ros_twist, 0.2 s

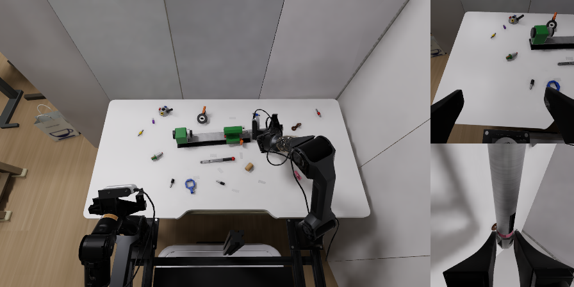R 427 -254 74, 63 -45 -63, 73 7 68, 21. L 89 320 245, 77 4 -64, 7 -100 2, 100. Camera -126 32 1012, 46 0 -89, 0 -100 0

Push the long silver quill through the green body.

right_twist: {linear: {x: -0.006, y: 0.015, z: 0.001}, angular: {x: 0.01, y: 0.00, z: -0.03}}
right_gripper: {position: 0.000}
left_twist: {linear: {x: 0.000, y: 0.000, z: 0.000}, angular: {x: 0.00, y: 0.00, z: 0.00}}
left_gripper: {position: 0.100}
